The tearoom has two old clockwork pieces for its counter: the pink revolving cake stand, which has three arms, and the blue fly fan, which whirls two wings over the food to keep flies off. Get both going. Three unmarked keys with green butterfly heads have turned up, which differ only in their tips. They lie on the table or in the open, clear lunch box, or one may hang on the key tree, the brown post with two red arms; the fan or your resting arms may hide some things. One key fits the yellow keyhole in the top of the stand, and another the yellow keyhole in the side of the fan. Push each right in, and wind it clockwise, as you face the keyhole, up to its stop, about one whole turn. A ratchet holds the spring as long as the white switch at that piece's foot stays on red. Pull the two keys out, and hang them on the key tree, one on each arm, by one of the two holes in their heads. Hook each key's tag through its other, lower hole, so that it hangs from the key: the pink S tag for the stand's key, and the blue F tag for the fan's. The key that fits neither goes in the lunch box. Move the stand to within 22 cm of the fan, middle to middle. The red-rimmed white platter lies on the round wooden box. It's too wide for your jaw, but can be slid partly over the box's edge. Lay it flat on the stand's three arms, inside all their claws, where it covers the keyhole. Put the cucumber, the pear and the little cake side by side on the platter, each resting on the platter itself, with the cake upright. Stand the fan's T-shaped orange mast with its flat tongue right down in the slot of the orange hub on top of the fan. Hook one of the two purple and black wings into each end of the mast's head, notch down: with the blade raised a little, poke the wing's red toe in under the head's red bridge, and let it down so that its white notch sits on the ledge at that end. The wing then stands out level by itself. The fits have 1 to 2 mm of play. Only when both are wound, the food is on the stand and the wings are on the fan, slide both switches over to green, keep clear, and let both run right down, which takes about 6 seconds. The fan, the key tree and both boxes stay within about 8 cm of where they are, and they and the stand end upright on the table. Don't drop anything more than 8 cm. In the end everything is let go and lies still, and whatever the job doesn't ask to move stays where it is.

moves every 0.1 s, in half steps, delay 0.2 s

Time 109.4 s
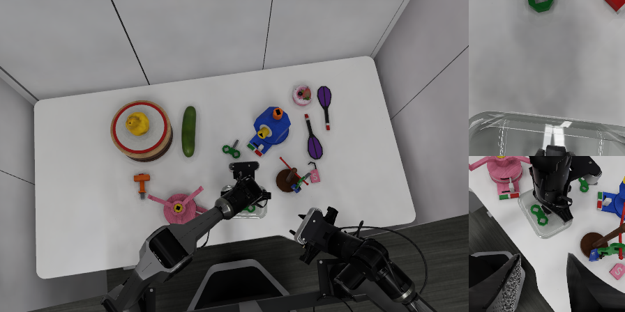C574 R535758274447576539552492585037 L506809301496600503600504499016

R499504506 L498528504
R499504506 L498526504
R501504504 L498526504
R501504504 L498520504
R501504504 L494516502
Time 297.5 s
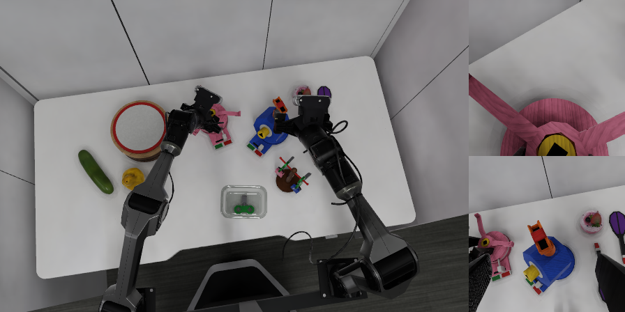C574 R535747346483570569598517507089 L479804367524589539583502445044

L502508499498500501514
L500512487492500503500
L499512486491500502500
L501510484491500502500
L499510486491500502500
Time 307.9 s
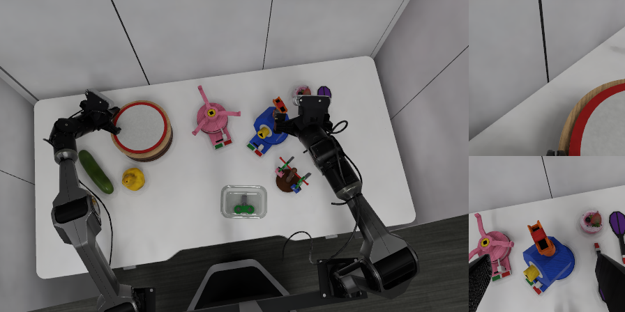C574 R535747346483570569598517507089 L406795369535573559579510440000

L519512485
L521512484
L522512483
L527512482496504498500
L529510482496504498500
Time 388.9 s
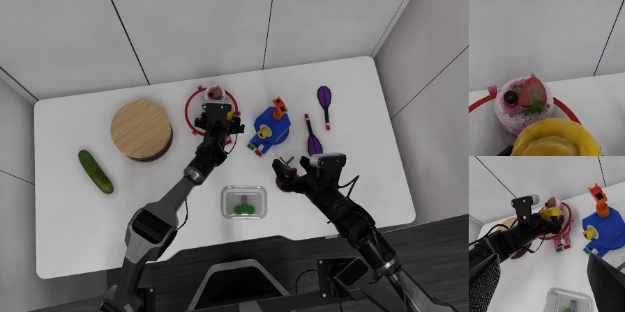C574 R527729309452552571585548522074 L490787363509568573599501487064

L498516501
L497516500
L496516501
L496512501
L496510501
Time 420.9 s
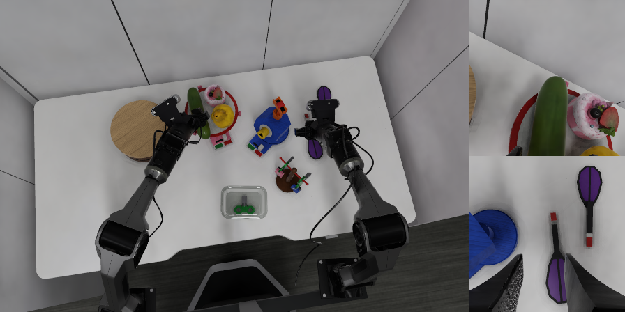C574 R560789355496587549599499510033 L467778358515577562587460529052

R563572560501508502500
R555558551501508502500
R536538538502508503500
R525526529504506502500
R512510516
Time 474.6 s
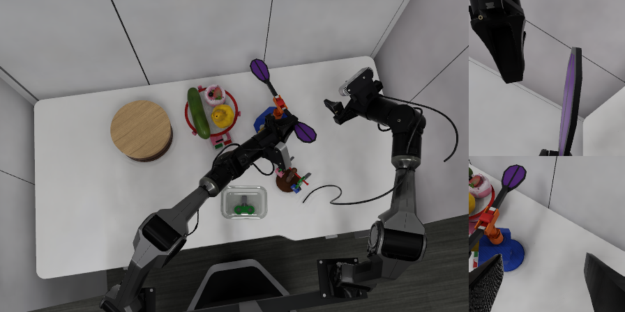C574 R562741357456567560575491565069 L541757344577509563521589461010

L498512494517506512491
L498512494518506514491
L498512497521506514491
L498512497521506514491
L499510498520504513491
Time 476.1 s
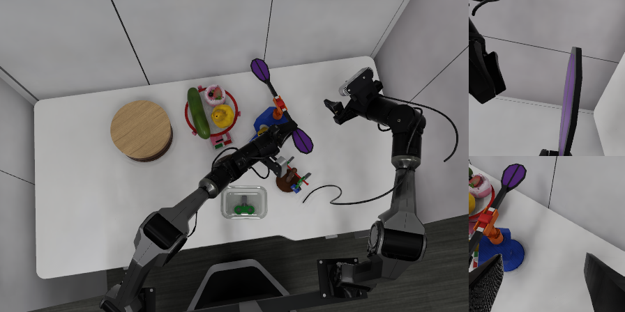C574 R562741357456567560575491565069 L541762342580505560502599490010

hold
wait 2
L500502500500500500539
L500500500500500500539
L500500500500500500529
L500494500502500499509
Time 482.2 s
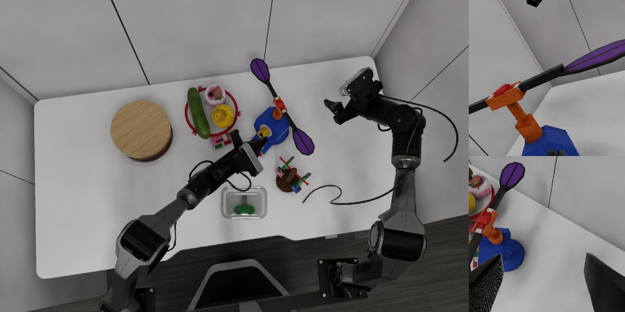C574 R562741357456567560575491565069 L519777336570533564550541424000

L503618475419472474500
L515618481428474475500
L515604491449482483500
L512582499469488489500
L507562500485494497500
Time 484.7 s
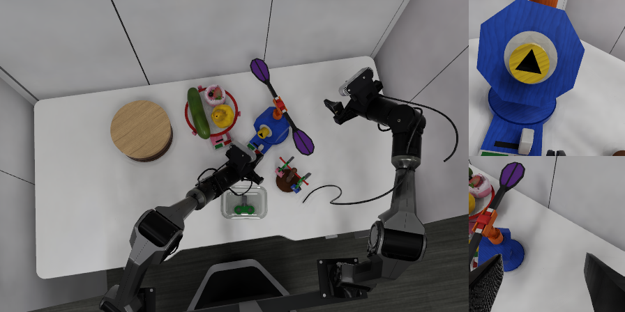C574 R562741357456567560575491565069 L520804334566552554571482432000

L524540515
L521540511
L509532508
L498526507
L489520506
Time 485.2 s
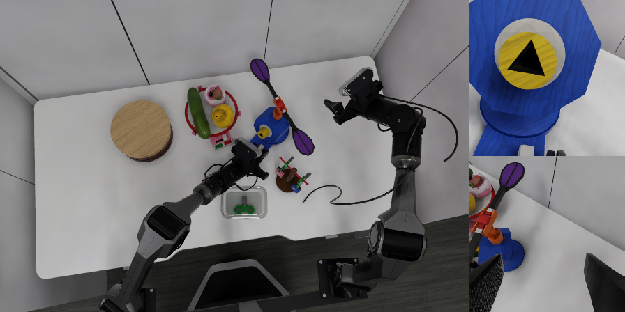C574 R562741357456567560575491565069 L524808338566551555571482432000

L485518509
L481518512
L480518513
L478518514
L477518515
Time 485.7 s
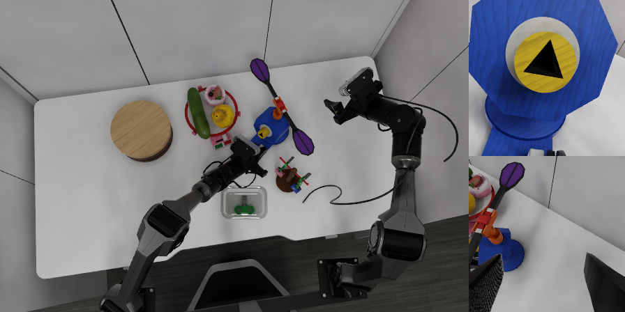C574 R562741357456567560575491565069 L523809340566552554571482432000

L475518517
L472516519
L477516515
L480516513
L486516508
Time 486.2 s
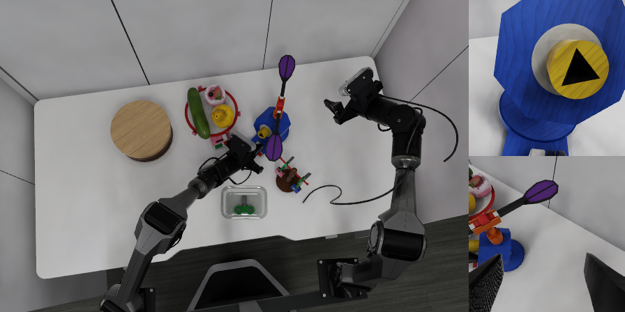C574 R562741357456567560575491565069 L519809343566552554571482432000

L490516503
L493516500
L493516500
L499516496
L505516491
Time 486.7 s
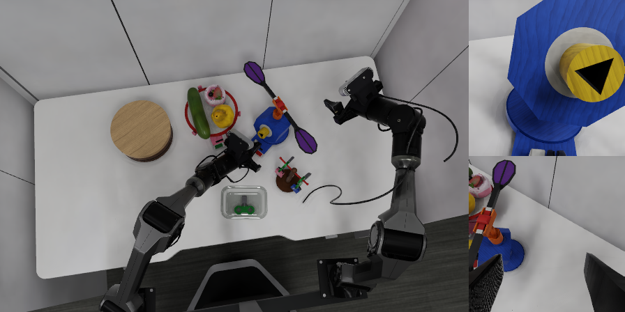C574 R562741357456567560575491565069 L518809344566552554570482431000

L499512486
L490510480
L481508472
L476500468
L476494473
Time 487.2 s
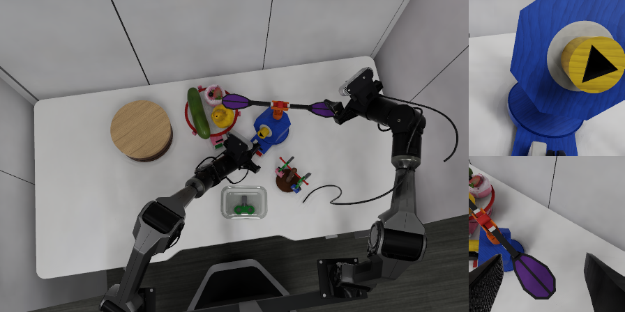C574 R562741357456567560575491565069 L517809342565553554571482432000

L477496480
L484500489
L490504493
L493506498
L495506496
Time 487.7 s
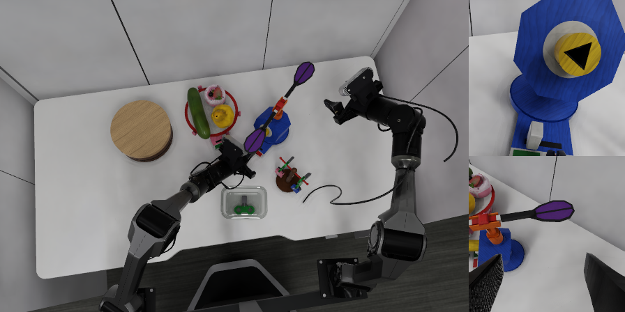C574 R562741357456567560575491565069 L514808338566553554571482432000

L495506496
L495506496
L496506498
L496506498
L496506498
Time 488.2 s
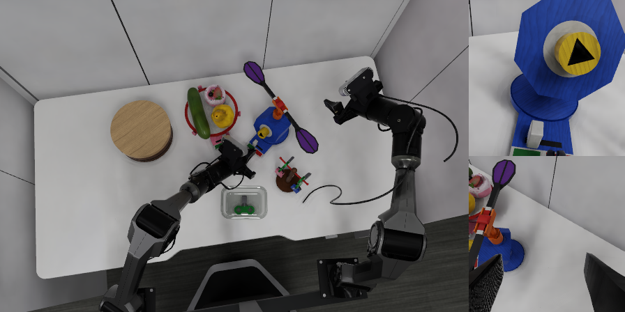C574 R562741357456567560575491565069 L514808338566553554571482432000

L496506498
L496506498
L496506498
L496506498
L496504498
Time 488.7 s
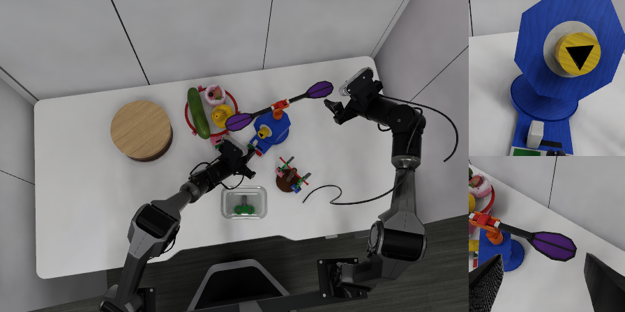C574 R562741357456567560575491565069 L514808338566553554571482432000

hold
hold
hold
hold
hold
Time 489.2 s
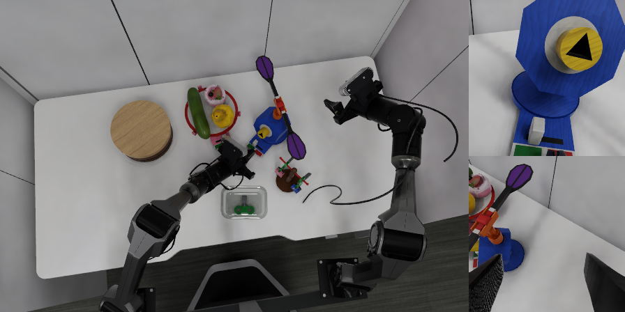C574 R562741357456567560575491565069 L513808338565553554571482432000

hold
hold
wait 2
L498500501500494500500
L495498504500488500500
L494498505502482499500
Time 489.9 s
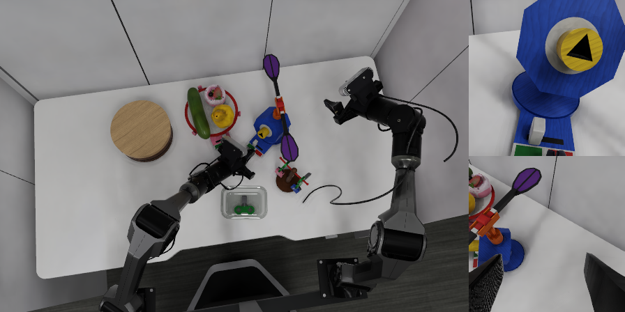C574 R562741357456567560575491565069 L513808338565553554571482432000

L492498503500478497500
L492498503500476497500
L492498503499474498500
L494496505500474497500
L492496503500474497500
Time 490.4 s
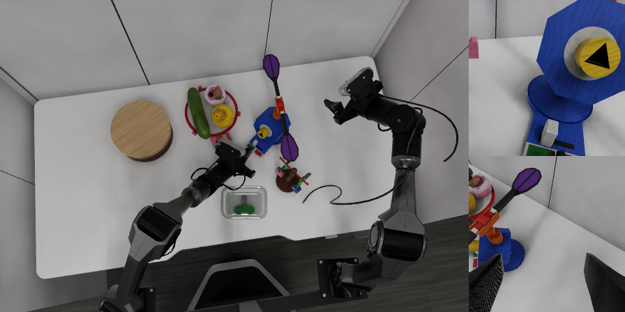C574 R562741357456567560575491565069 L511807340557552564581481444000

L492498503500474497500
L492498503500474497500
L494494505500472497500
L492494506502472496500
L492496506502470496500
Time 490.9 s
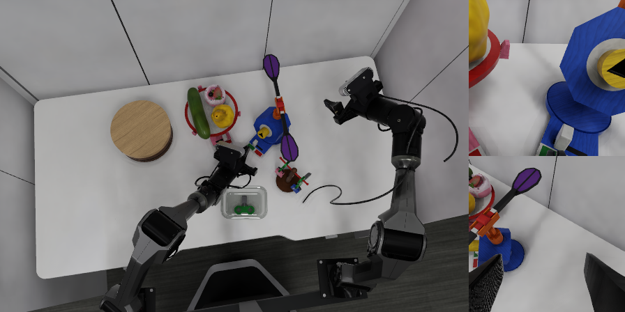C574 R562741357456567560575491565069 L508807341544551574590480460000

L490494507502470496500
L492496509502468496500
L492498509502466496500
L492502509502464496500
L490504507502464496500
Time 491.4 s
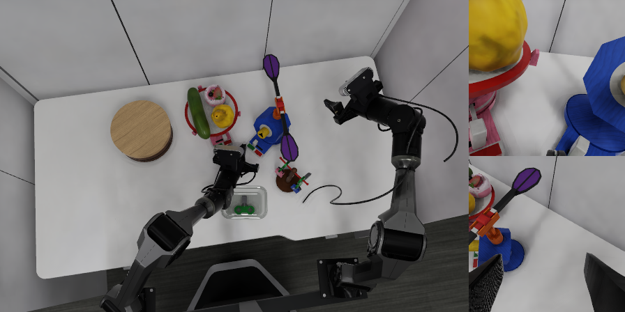C574 R562741357456567560575491565069 L505805343528549583596478481000

L488506507502462496500
L486506508501460494500
L486506508501458494500
L485508507501454494500
L484508505499454496500
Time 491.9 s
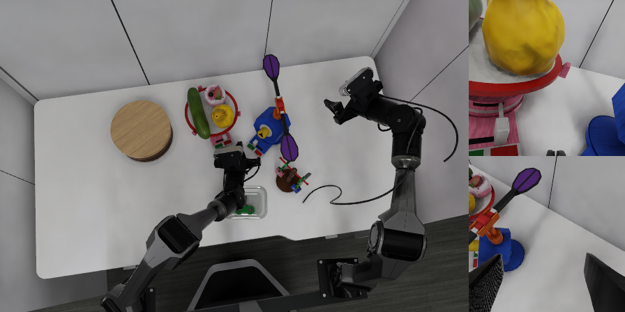C574 R562741357456567560575491565069 L502805345505547588597475508000

L484510505499454496500
L487510503499464498500
L491510502500474500500
L499510498500486500500
L504508499
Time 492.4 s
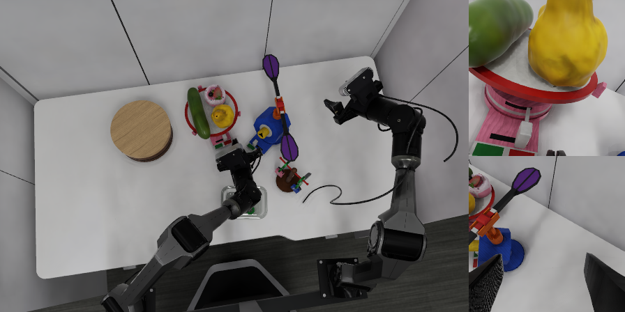C574 R562741357456567560575491565069 L498805346480547586589472535000

L509506498
L509506498
L510506497
L510506497
L510506497
L510506497
L510506497
L509506498
L506502501
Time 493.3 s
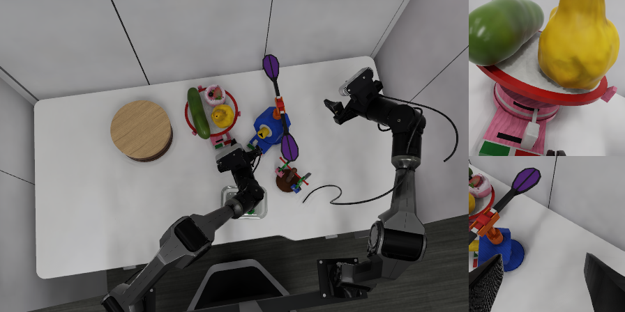C574 R562741357456567560575491565069 L497806346478547586588472538000

hold
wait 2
L499506511
L494512522
L492516532
L488520537
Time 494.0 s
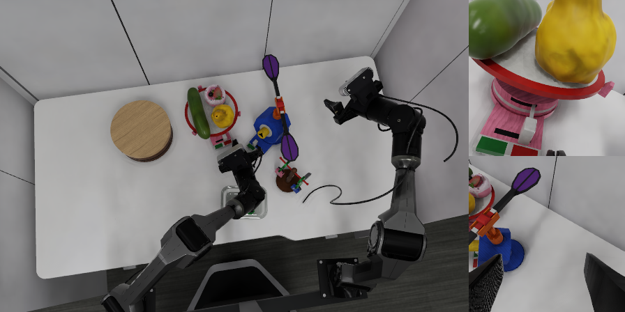C574 R562741357456567560575491565069 L498807347478546586588472538000

L491518535
L490516530
L493510518
L493504508
L492500503
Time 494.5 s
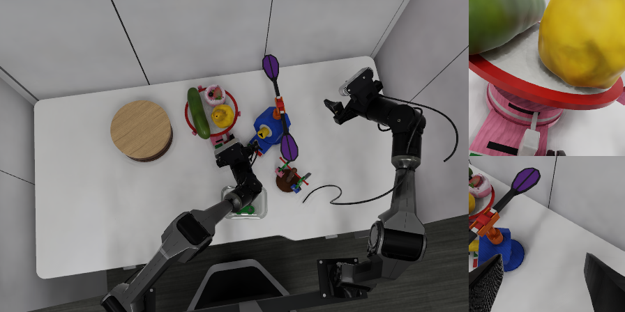C574 R562741357456567560575491565069 L495810352477547585588472539000

L490502500
L489500499
L488494497
L486492498
L483494498
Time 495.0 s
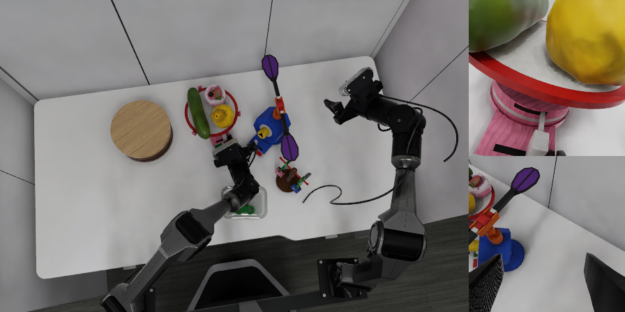C574 R562741357456567560575491565069 L494812352477547585589474538000

L479494499
L475494497
L474496495
L472496496
L475496497
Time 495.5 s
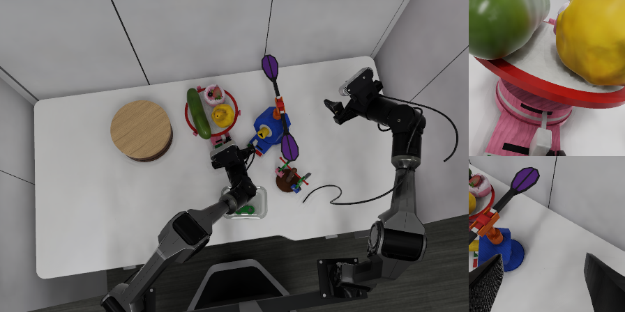C574 R562741357456567560575491565069 L492811350479547586589474537000

L475494497
L476494498
L478494497
L483494501
L488494501
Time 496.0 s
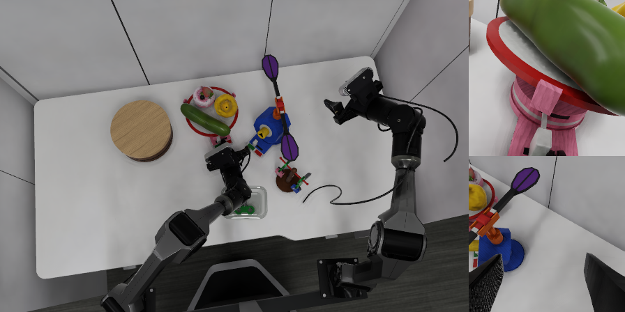C574 R562741357456567560575491565069 L488811348478547586589474537000

L487494503
L488494504
L495494506
L503494510
L506490505
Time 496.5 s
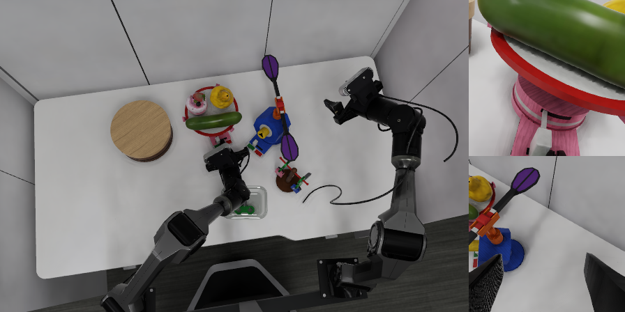C574 R562741357456567560575491565069 L488811348479547586589473536000

L509490498
L510488477
L512480463
L511478461
L507478467
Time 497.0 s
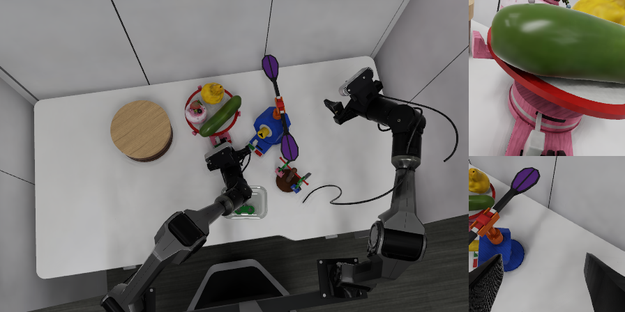C574 R562741357456567560575491565069 L490809346479547586589473537000

L501484479
L496490488
L494494495
L495496496
L495496496
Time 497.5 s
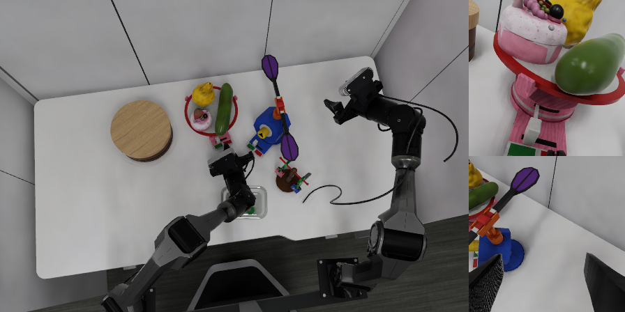C574 R562741357456567560575491565069 L491807343479546586589473537000

L495496496
L495496496
L495496496
L496496498
L496496498
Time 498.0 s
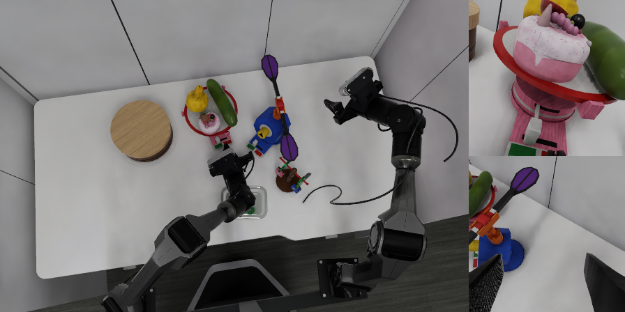C574 R562741357456567560575491565069 L491807343479546586589473537000

hold
hold
hold
hold
hold
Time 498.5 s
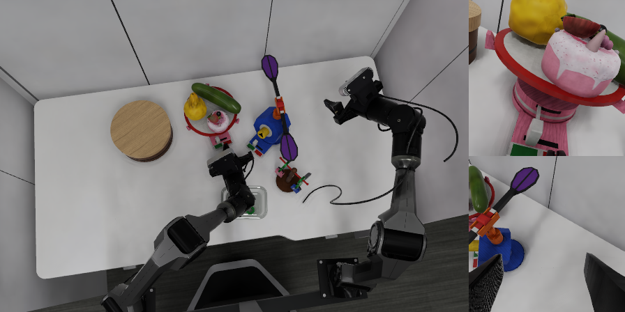C574 R562741357456567560575491565069 L491806343478546586589473537000

hold
hold
hold
hold
hold
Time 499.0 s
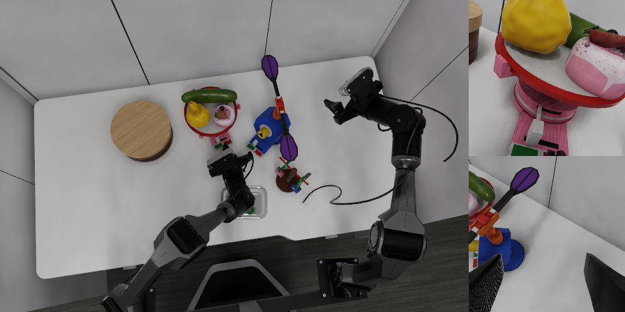C574 R562741357456567560575491565069 L491806343478546586589473537000

hold
hold
hold
hold
hold
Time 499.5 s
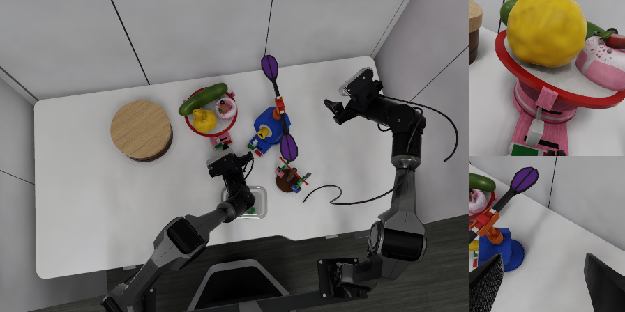C574 R562741357456567560575491565069 L491806343478546586589473537000

hold
hold
hold
hold
hold
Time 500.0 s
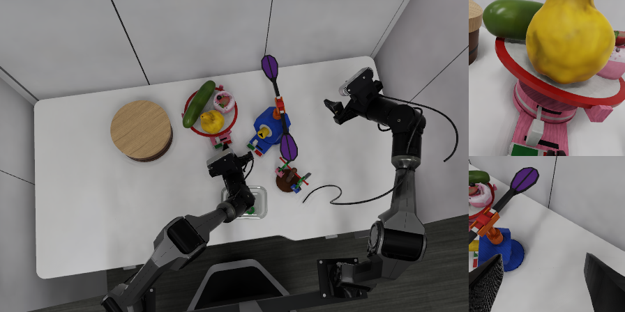C574 R562741357456567560575491565069 L491806343478546586589473537000

hold
hold
hold
hold
hold
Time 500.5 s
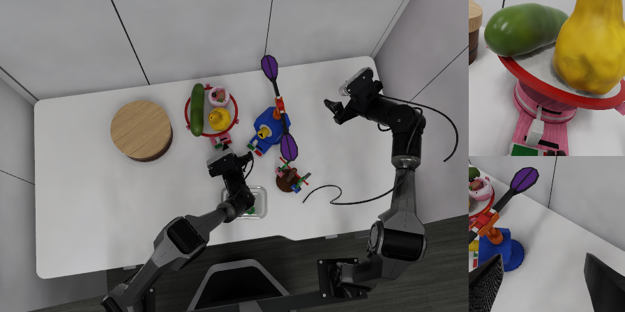C574 R562741357456567560575491565069 L491806343478546586589473537000

hold
hold
hold
L487498493495500496500
L471496485491500492500
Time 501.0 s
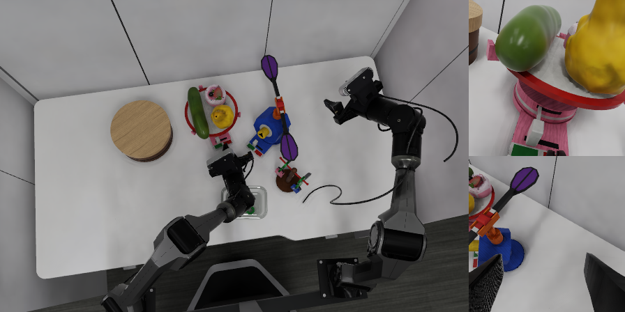C574 R562741357456567560575491565069 L491806343478546586589473537000

L456490473485502484500
L452486467481504479500
L458476464482508476500
L468468464485514477500
L486454465487526480500
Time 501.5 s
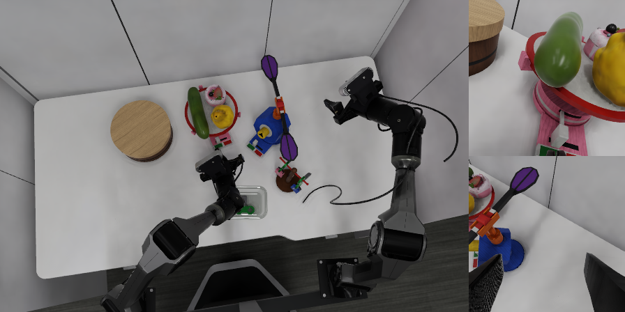C574 R562741357456567560575491565069 L481803337482556581585468541000

L502442466489536483500
L527418469498552491500
L544400472506566498500
L558392468513578510540
L563394464516586521540
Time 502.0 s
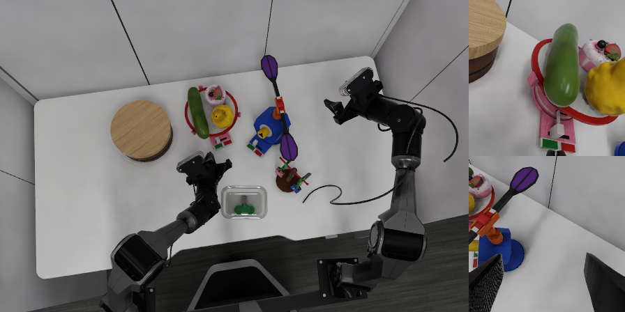C574 R562741357456567560575491565069 L481788331508560579588458522000

L546418442502584519540
L526444422487578515539
L506462410475562509525
L496482430476540508510
L486484425469532506500
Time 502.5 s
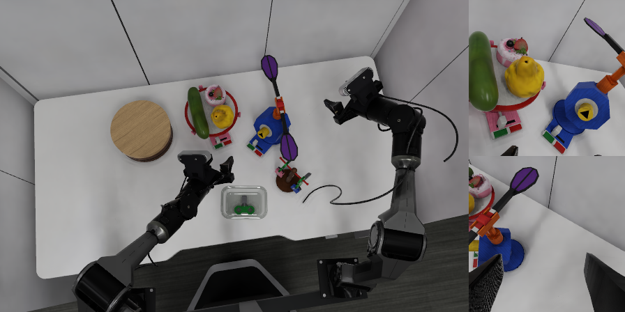C574 R562741357456567560575491565069 L489769320545561565589462475069

L478482429470526508500
L478472429471524505500
L485470448481518505500
L489478463488514504500
L494488479492510503500
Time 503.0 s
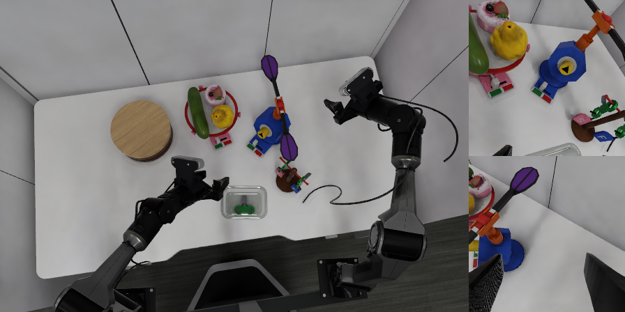C574 R562741357456567560575491565069 L485764306553572544585458467069

L497494490497506502500
L499496498
L501494502
L501496502
L500496503
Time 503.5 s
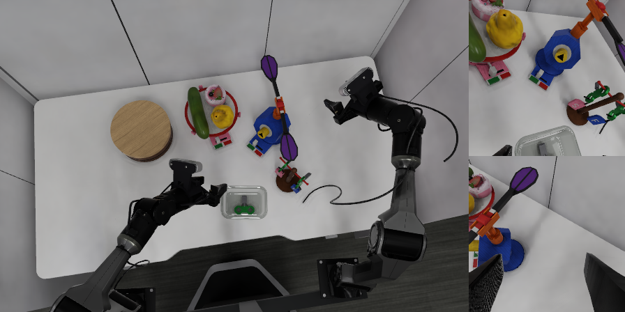C574 R562741357456567560575491565069 L485763303554574541584458466069

hold
hold
hold
hold
hold
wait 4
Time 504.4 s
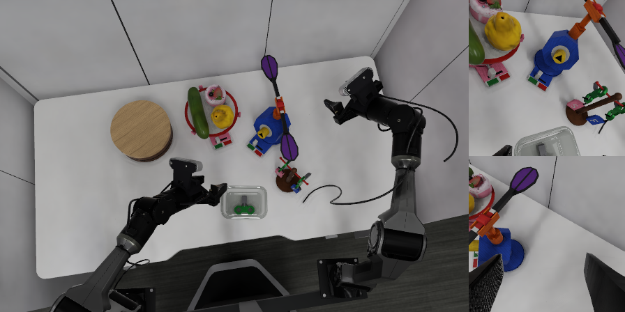C574 R562741357456567560575491565069 L485762304554574540584458465069

hold
hold
hold
hold
hold
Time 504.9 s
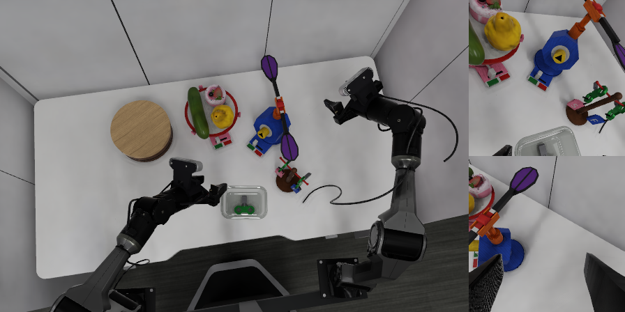C574 R562741357456567560575491565069 L485762304554574540584458464069

hold
hold
hold
hold
hold
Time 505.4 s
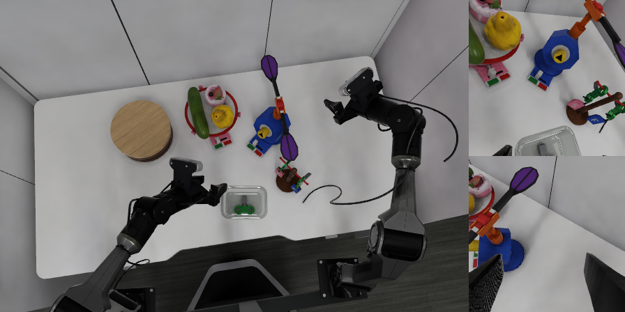C574 R562741357456567560575491565069 L485762304554574540584458465069

done
